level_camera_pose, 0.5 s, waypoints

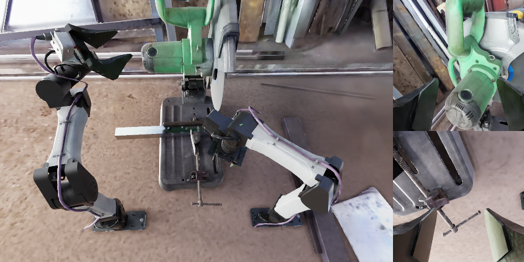R 108 730 303, 2 98 22, 92 7 -38, 67. L -206 383 494, 80 -44 40, 55 28 -79, 81. Camera 910, 1 86 50, 100 -1 0
R527683326502598522592507462067 L448596374580456540555528421081

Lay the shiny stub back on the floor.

R550677346504600507553504415069 L449596374580456540555528421080
